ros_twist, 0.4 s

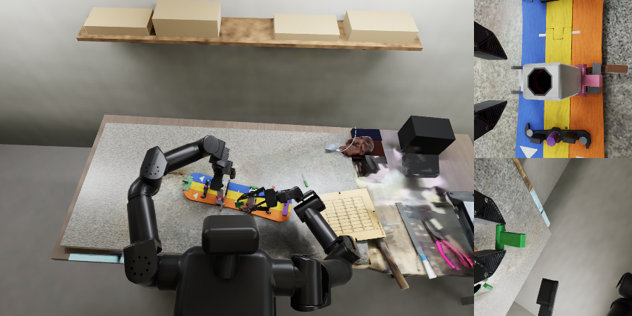R 349 -30 160, -18 97 -16, 87 24 44, 32. L 529 51 88, 21 -4 -98, 19 98 0, 53. Camera -151 -37 1344, 53 2 -85, 5 -100 0

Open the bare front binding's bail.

right_twist: {linear: {x: 0.000, y: 0.000, z: 0.000}, angular: {x: 0.00, y: 0.00, z: 0.00}}
right_gripper: {position: 0.000}
left_twist: {linear: {x: -0.012, y: 0.001, z: -0.048}, angular: {x: 0.00, y: 0.00, z: 0.00}}
left_gripper: {position: 0.055}
